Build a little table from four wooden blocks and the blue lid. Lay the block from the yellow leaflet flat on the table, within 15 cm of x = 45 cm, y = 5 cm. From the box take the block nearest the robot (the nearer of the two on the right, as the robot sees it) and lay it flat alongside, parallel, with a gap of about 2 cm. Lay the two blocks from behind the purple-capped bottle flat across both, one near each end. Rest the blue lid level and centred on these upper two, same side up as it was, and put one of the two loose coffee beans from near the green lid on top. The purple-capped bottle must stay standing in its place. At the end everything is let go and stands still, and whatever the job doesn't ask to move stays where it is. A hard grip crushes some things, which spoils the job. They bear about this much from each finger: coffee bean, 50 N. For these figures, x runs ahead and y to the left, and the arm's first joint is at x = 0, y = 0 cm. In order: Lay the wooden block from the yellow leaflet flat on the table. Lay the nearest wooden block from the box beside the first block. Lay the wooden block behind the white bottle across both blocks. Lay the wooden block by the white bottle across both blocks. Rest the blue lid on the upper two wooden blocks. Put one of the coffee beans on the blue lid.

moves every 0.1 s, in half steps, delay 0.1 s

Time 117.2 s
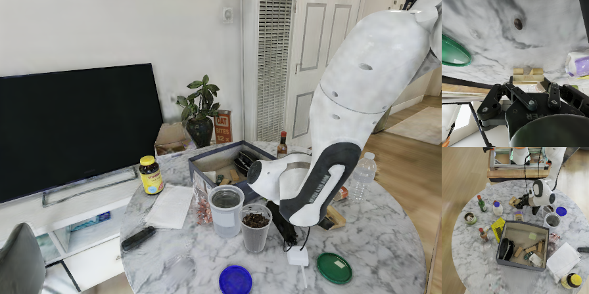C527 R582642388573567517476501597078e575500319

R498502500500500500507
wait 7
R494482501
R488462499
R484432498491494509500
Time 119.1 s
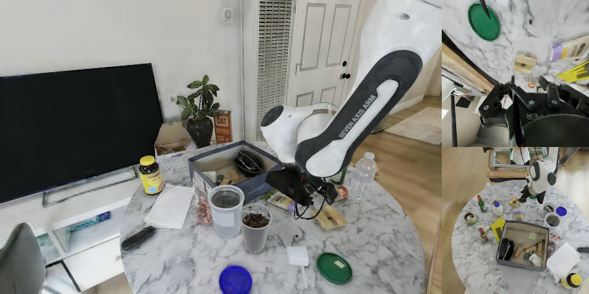C527 R574618384551585512455515588063e599473320

R466488417476464537464
R464498415476464537473
R464504415476464539482
R460508416478466539491
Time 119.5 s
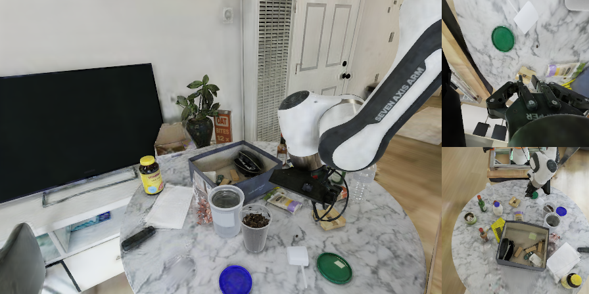C527 R568615374536593509439515578031e609466320

R458508416480466538500
R453510419484466538500
R449510419486466536500
R463508440491474527500
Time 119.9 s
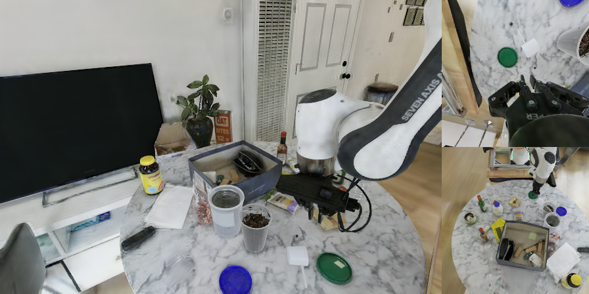C527 R559617361513599503422508562022e615464319

R458508446494482519500
R450510449496488515500
R440512446497492512500
R430516450499494506500
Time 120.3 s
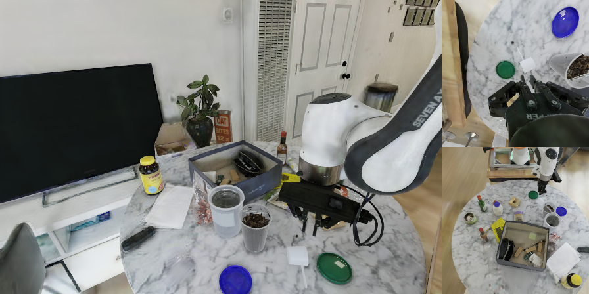C527 R551618351502600500416502554022e615463317

R423522456
R413528460
R435530473
R433534473500504496500
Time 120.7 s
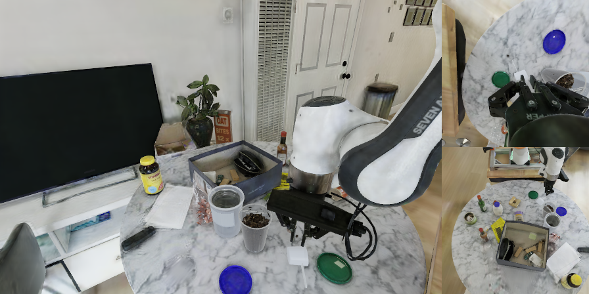C527 R541617344498600500413499550022e611465315

R427536474500506496500
R414536470500506496500
R435532475499506494500
R433538473499506492500
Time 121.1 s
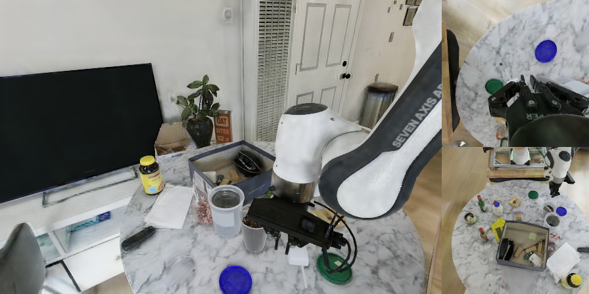C527 R530619340497600500413498550022e605468314

R433540475499506492500
R431542476501506494500
R437546477501506494500
R449548480501506494500
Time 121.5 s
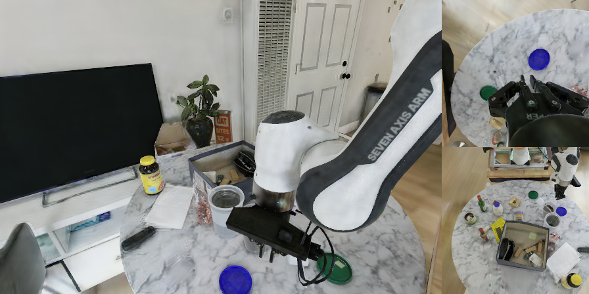C527 R522621338498600500413498550022e599471313

R460548482499506494500
R468544486499506494500
R477538489499506494500
R485536492499506494500
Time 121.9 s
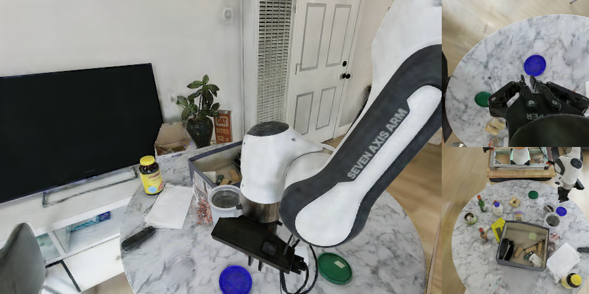C527 R515625335497600500413498550022e594476312

R489536491499506494500
R493538491499506494500
R493540491499506494500
R493540493499506494500
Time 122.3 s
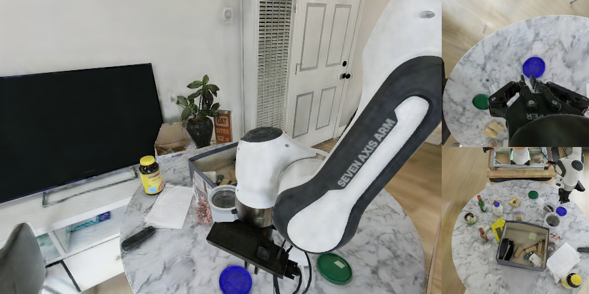C527 R513627334498600500413498550022e591478312

R495534494499506494500
R497530494500504496500
R500524496500504496500
R500522496500504496500
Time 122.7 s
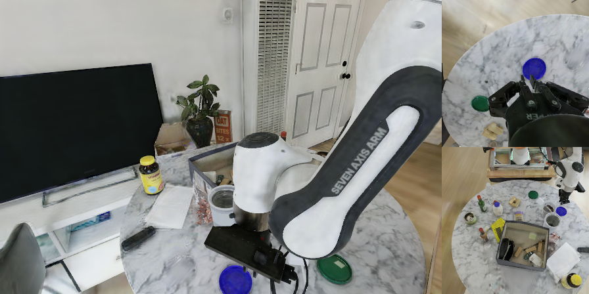C527 R512630334499600500413499550022e589480312

R500520496500506496500
R500520496500506496500
R502518496500504496500
R502514496
R500508498
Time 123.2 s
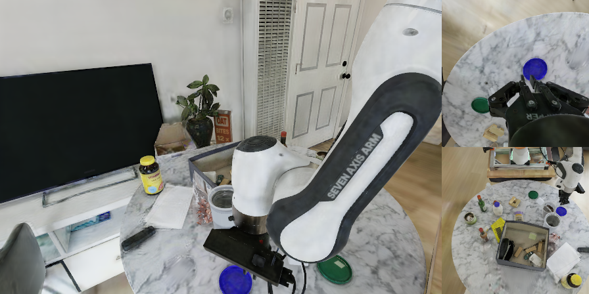C527 R512632334499600500414500551022e588481312

hold
hold
R502496500
R502496500
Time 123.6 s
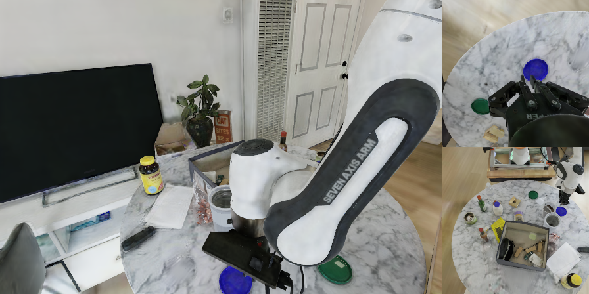C527 R512633334500600500415500552022e587482312

R504496502
R504496502
R504496502
R504496502
R504496500
R504496500
R504496500
R504496500
R504496500
R504496500
R504496500
R504498500
hold
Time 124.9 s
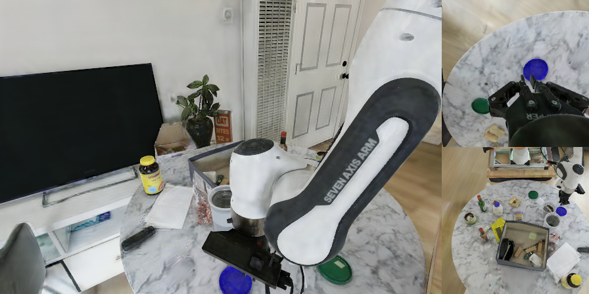C527 R512632334500600500415500552022e587482311

hold
R500512498
R498524496
R495542494
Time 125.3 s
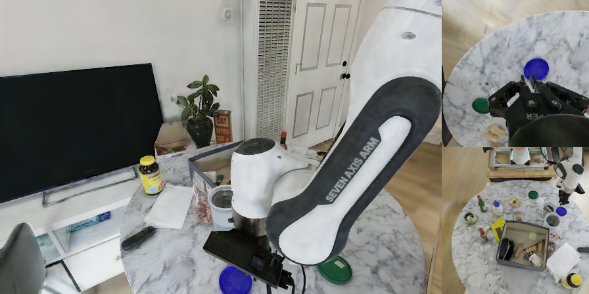C527 R512632334501600500415501552022e587482311

R493554495
R489554495
R484556500
R480554502
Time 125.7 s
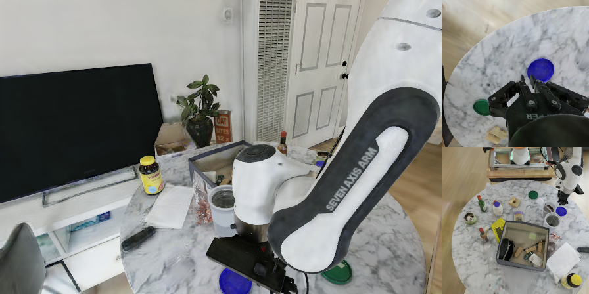C527 R515636332502600499415502552022e586483311

R476548503
R474546505
R474544505
R474538505
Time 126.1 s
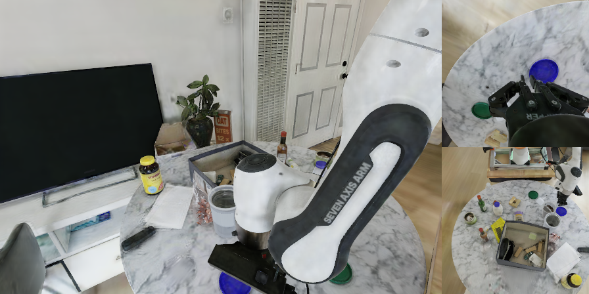C527 R515640332503600500415502552022e584485311

R474534505
R474532505
R474530505
R474530505
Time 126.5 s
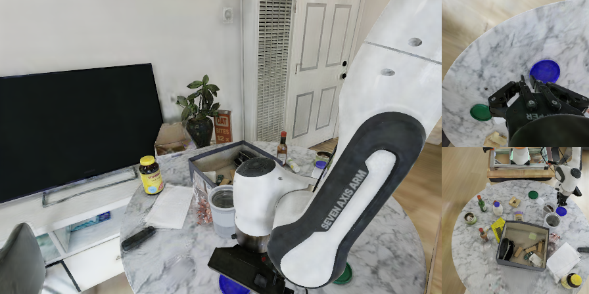C527 R515642332503600500415502552022e583487311

R476530505
R476530505
R476530505
R476530505
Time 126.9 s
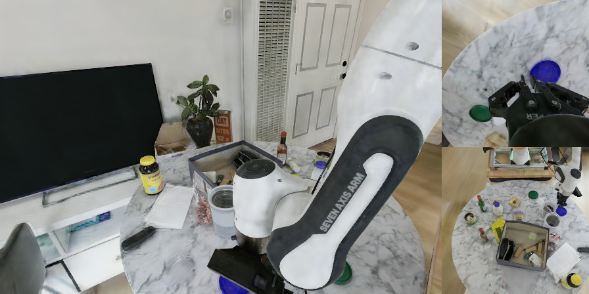C527 R515643332503600500415502552022e582487311

R477530507
R477528507
R476526505
R476524505
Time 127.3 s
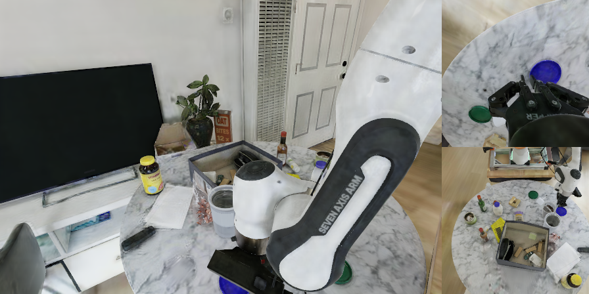C527 R515643332503600500415502552022e582488311

R478524504
R482522504
R489516505
R492510503
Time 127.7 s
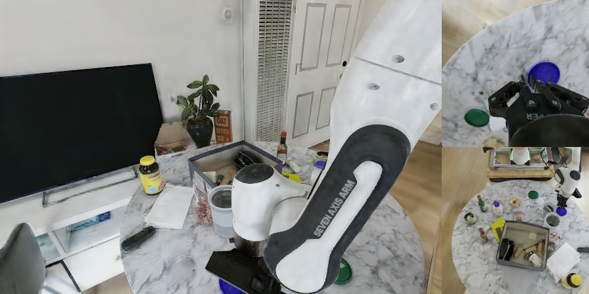C527 R512646333501600500415501552022e580490312

R496504500
hold
R502504498
R504504498
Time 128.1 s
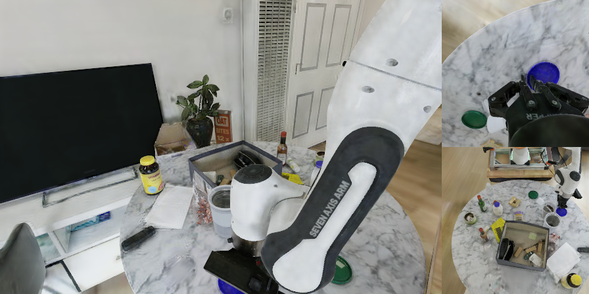C527 R511646333500600500415500552022e580491313

R504504498
R504502498
R504500498
R504498498
R504498498502500500478
R504498498502500500478
R504498498500500498482
R506498497500500498491
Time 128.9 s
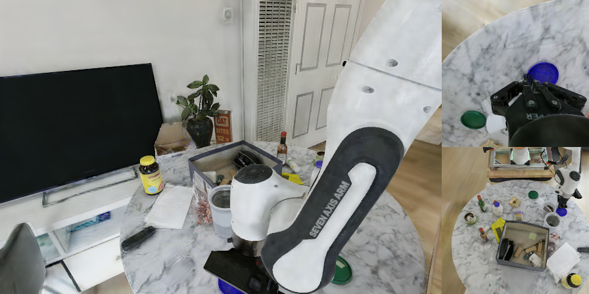C527 R511646333500600500414500552007e580491313

R506498497
R506498497
R506498497
R506498497
R506498497
R506498497
R506498497
R506478497
R506456497
R506420497
R504384502
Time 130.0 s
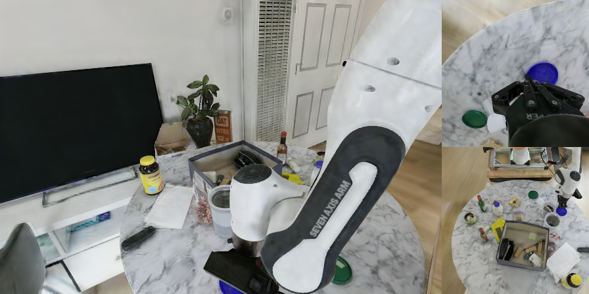C527 R511646333500600499414501552003e580490313

R509346505
R517324506
R521360506
R531358505
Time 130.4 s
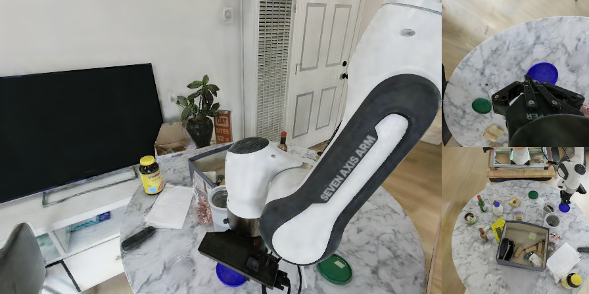C527 R510629332501600499414502551003e589480311

R539358504
R549346505
R559334503
R579336503504506504497
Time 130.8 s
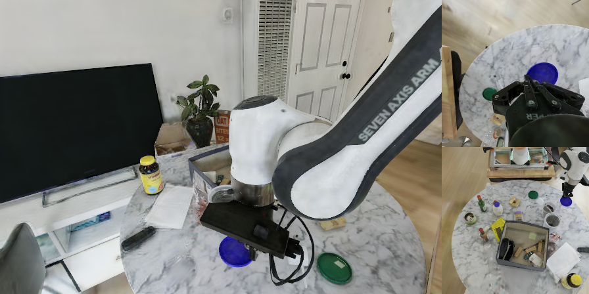C527 R514610332502600499414502551003e602470311

R597342503502508504497
R609376502502508504497
R613406501502508504497
R613432499503508506497
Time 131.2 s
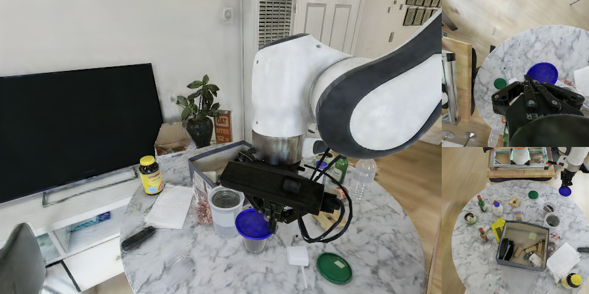C527 R525591332503600499415503552003e621461312

R585454500503508506497
R583468505503508506497
R588476510505508506497
R596480515505508506497
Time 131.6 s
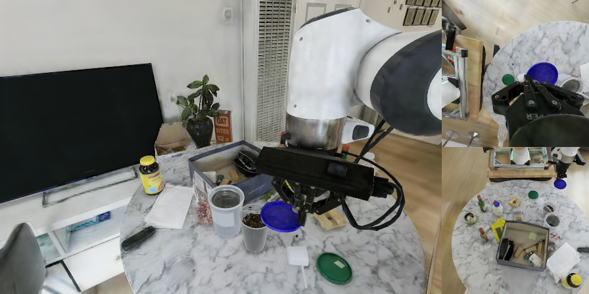C527 R538586331503600498416503554003e636458313

R578480517505508506497
R579476523505508507497
R582476531505510507497
R591478538505510507497
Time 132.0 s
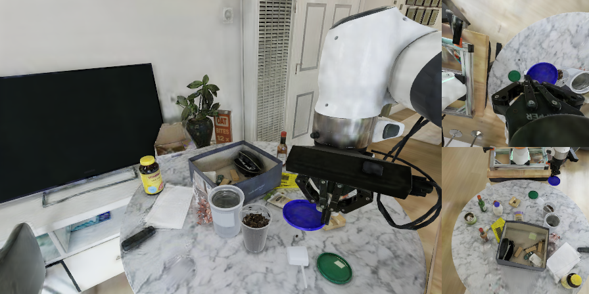C527 R550586331503600499417504555003e647457314

R572478532503508508497
R571478540503508508497
R572478548503508508497
R579480561505508507497
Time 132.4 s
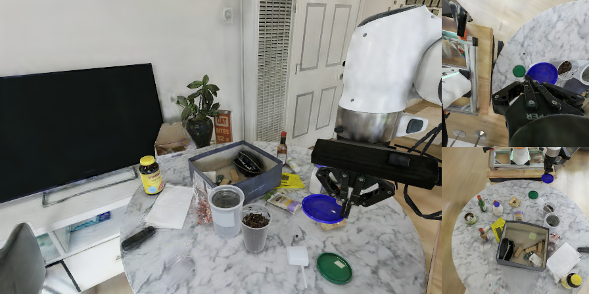C527 R561586335503600498419504558003e658458314

R562480551505506507497
R559480558505506507497
R556482566503504508497
R560482582505506507497
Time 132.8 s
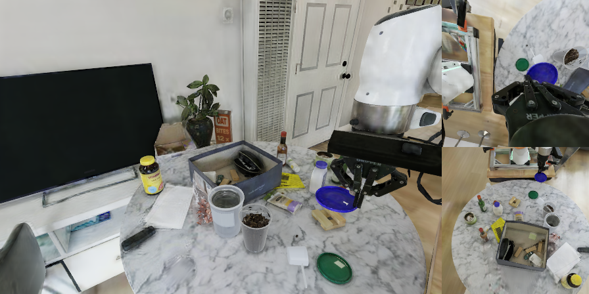C527 R570585341503600498421504561003e667460312

R546484569505504507497e547514472
R543486574505504507497e535510474
R541488580505504506497
R545490594505504506497
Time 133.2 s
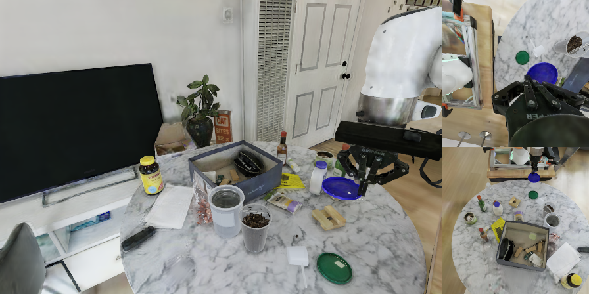C527 R578585351502600498423503563003e672461310

R535490579505504506497
R531502581507504505497
R528514585506504503497
R529526597508506503497
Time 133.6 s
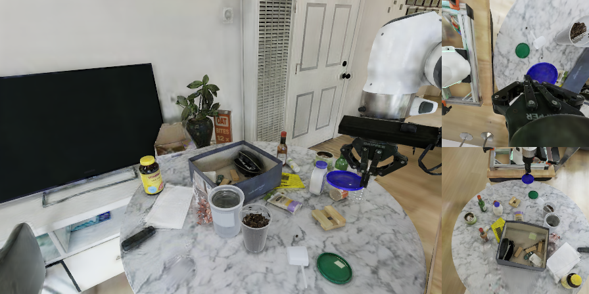C527 R584586359502600497424504565003e672461309

R522524584508504503497
R519540580508504503497
R515554577508504503497
R517568581508504501497
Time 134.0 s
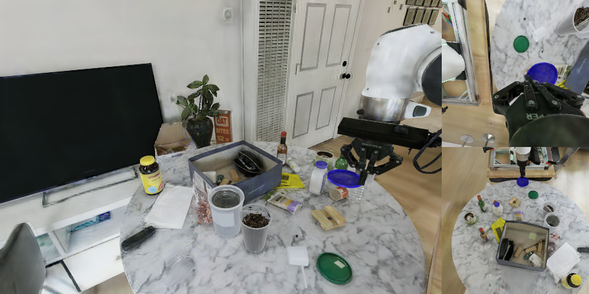C527 R588591367501600496426503567003e668460311

R516556569508504501497
R513564563508504499497
R506570556508504501497
R502582554506504501497
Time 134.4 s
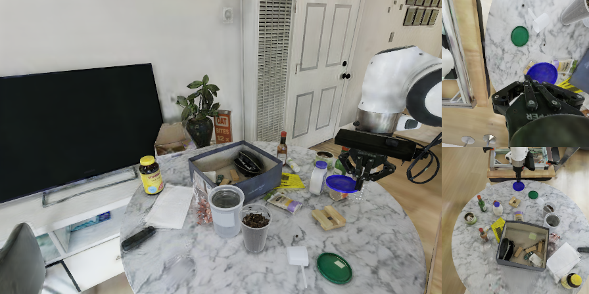C527 R592601373501600497428503569003e658458317

R499566546506502501497
R499574542508502499497
R497574543508502501497
R495576543508502501497
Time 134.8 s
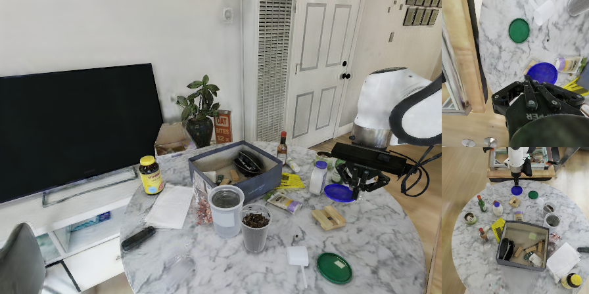C527 R593612375500600496429503571003e643458322

R499572544510502499497
R501562544512500497497
R499552542511498495497
R496542539510498497497
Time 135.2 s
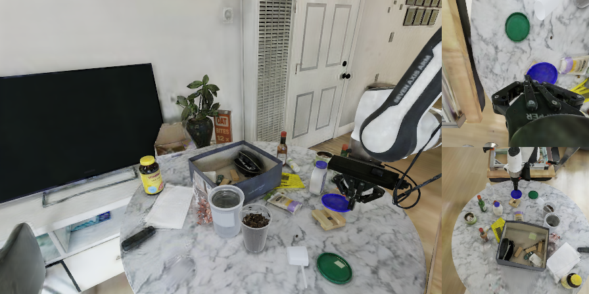C527 R593622376499600496431502572003e625462325

R498528538508500499497
R498520536508500501497
R496516537508500501497
R496514533508500503497
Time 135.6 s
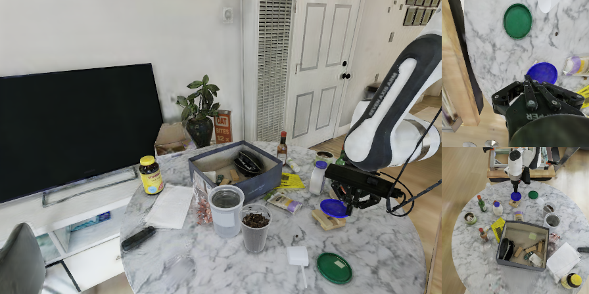C527 R593628377501600496431503572003e615465326

R495514531508500503497
R495516531508500501497
R495512531508500501497
R495506531508500501497
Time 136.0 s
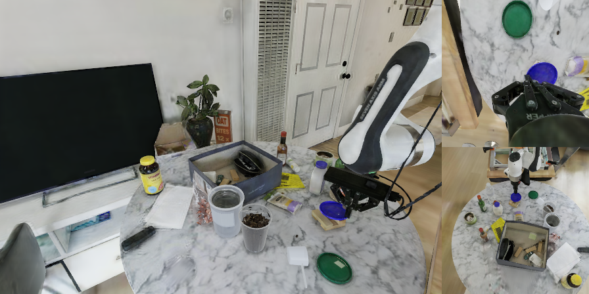C527 R593630377501600497431503572003e612467328

R495500531508500501497
R495496531508500503497
R495494529508500503497
R495494529506500503497
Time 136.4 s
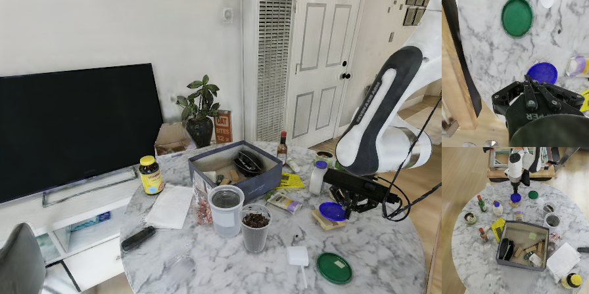C527 R593631378501600497431503572003e611468329

R497496523
R498498514
R499500508
hold
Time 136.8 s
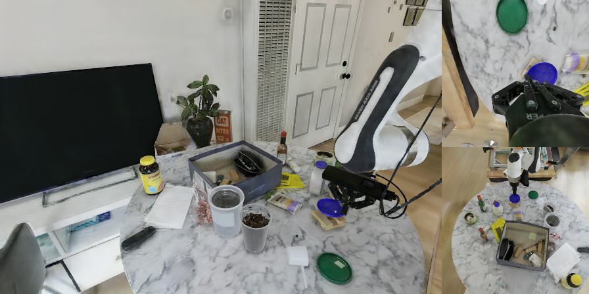C527 R593631381500600499431500572003e611468330

hold
hold
hold
R500510500
R500518500
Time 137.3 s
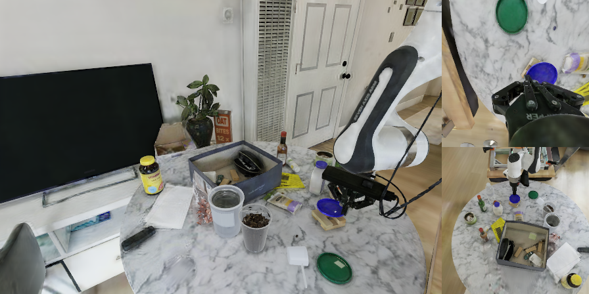C527 R593631381500600500431500572003e611468330

R500526500
R502524502
R502522504
R500520504
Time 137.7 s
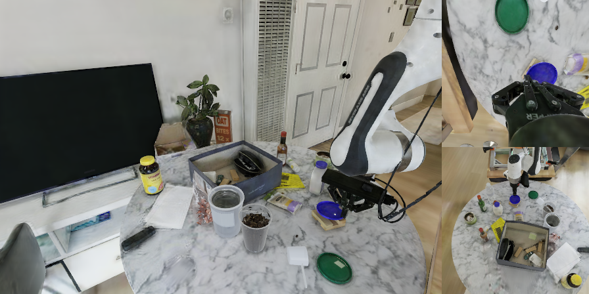C527 R593634380500600500431500572003e609470332

R500518504
R500516502
R500514502
R500512502
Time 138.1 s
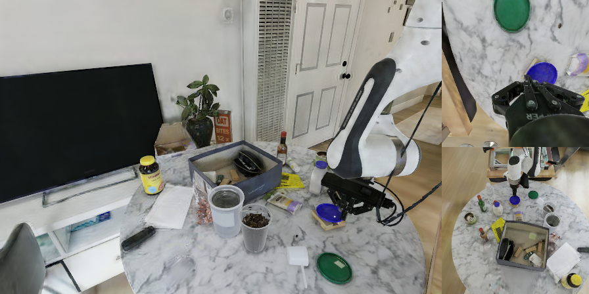C527 R593637381500600500431500572003e607472334

R498508502
R498506504
R500504502
hold
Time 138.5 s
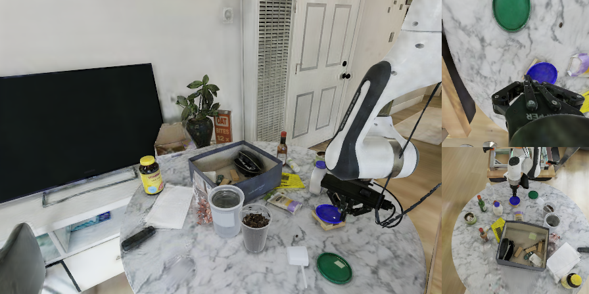C527 R592637381500600500431500572003e606473336

hold
hold
hold
R502502500500500498514
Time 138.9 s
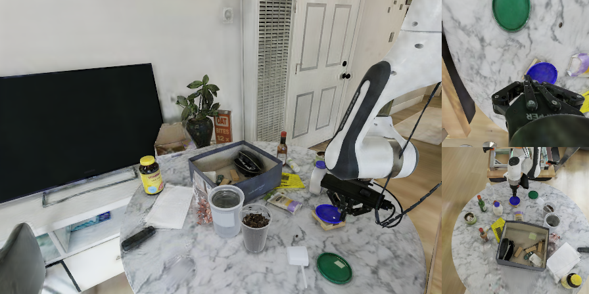C527 R592638381500600500431500572003e606473336

R502502500500500498510
R500502500500500498508
hold
hold
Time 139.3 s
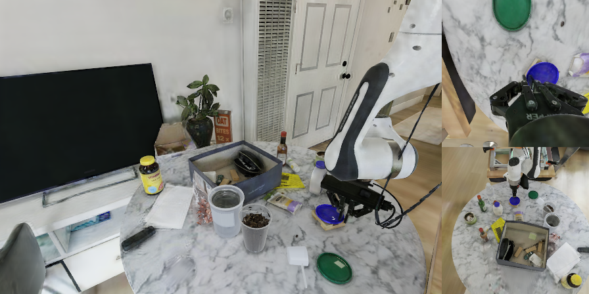C527 R593638381500600500431501572013e606473336

hold
hold
hold
hold
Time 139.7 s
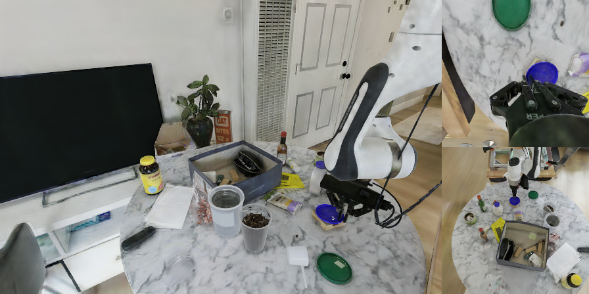C527 R593638381501600500431500572013e606473336

hold
R500482496
R500464496500502500500
R473454489498514502500
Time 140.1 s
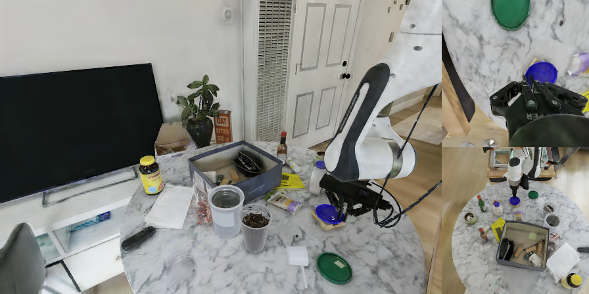C527 R592638382501600500431500572013e605473335

R443448476498526504500
R418456467497534506507
R405470462497540506507
R426482470496532504507
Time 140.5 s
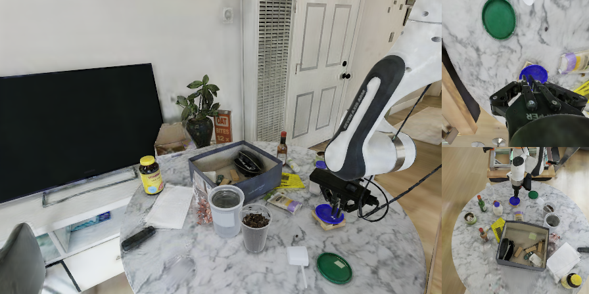C527 R587633382502600502438500578013e605471329

R427492478496534502500
R426500482496540502500
R443502490498532500500
R439510491498530500500
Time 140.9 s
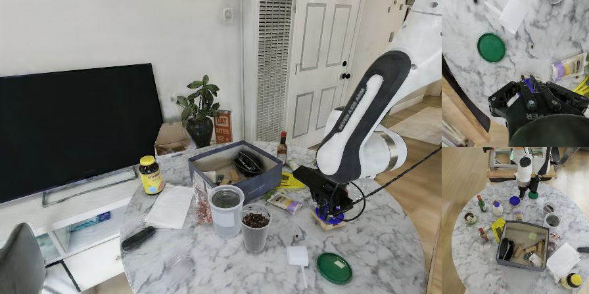C527 R573631377500600501455499590020e603471324

R439514493498530498500
R443516492498528498500
R445516494498526500500
R453516495498522500500
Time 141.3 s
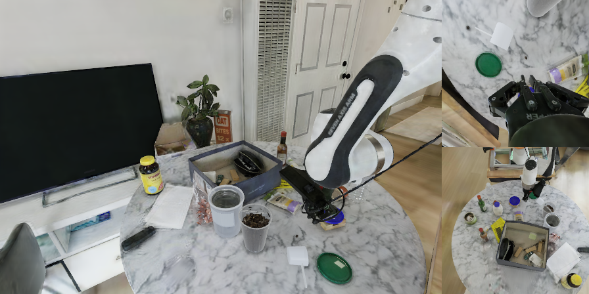C527 R565632376500600501469499595020e599473321

R459514495498518500500
R465512494496516500500
R473508495496512500500
R475508495496510500500
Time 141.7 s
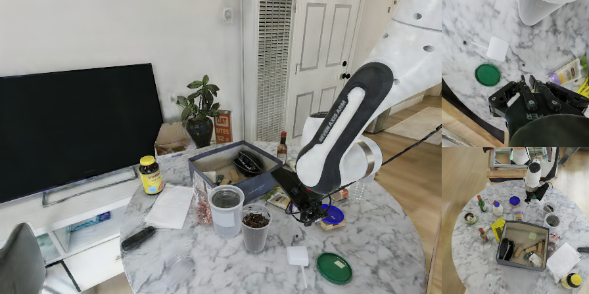C527 R559633375501600502476499597020e595475319

R477506495496510502500
R477506495496510502500
R477506493496510502500
R479508492496508502500
